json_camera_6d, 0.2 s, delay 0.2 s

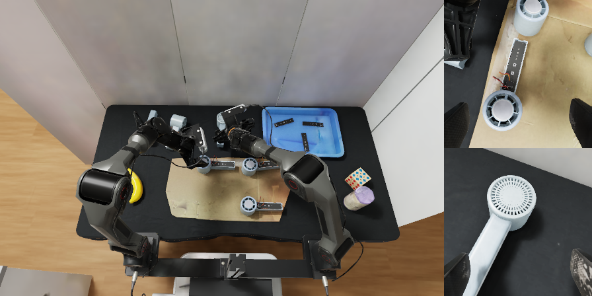R 36 -76 1082, -11 -22 97, 93 -36 2, 84. L -74 21 952, 58 34 74, 22 81 -55, 86. Camera 1013, 0 -46 -89
{"right": {"position": [0.036, -0.076, 1.082], "rotation": [-0.342, -0.908, -0.241, 0.933, -0.358, 0.025], "gripper": 0.084}, "left": {"position": [-0.074, 0.021, 0.952], "rotation": [0.786, -0.482, -0.387, 0.224, 0.806, -0.548], "gripper": 0.086}}

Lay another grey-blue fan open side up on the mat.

{"right": {"position": [0.024, -0.101, 1.079], "rotation": [-0.187, -0.921, -0.341, 0.977, -0.212, 0.036], "gripper": 0.085}, "left": {"position": [-0.067, 0.021, 0.921], "rotation": [0.708, -0.625, -0.329, 0.344, 0.712, -0.612], "gripper": 0.087}}
